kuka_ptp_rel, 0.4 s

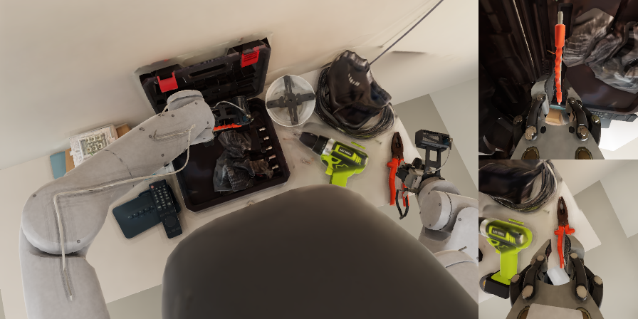R joints -118 -92 133 -133 -63 -2 65, 225 -467 97, 54 -24 -80, -48 -87 -6, 24. L joints -6 -87 31 -64 19 -24 -40, 489 -14 82, 19 -16 -97, -98 8 -20, 13. Camera 170 12 1007, 23 -8 -97, -33 -94 0

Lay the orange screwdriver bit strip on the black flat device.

R: GRIP(25.6)
L: PTP_REL {A1 -1.08, A2 10.76, A3 -1.59, A4 -15.59, A5 -4.43, A6 15.37, A7 -7.03}
L: GRIP(0.0)
